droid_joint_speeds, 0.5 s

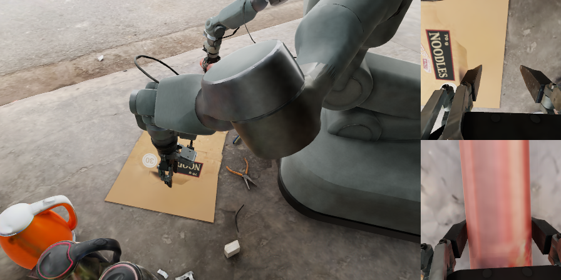R joints -24 52 -27 29 119 -34 35, 477 -541 15, 9 -11 -99, -79 -61 -1, 74. L joints -10 -25 78 -97 45 -40 47, 380 342 198, -1 0 -100, -6 100 0, 55. Camera 149 762 869, 17 -66 -73, -97 -24 -1

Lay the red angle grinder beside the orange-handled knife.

[-0.04, -0.22, 0.00, 0.41, 0.23, 0.06, 0.26, 0.67, 0.00, 0.00, 0.00, 0.00, 0.00, 0.00, 0.00, 0.44]
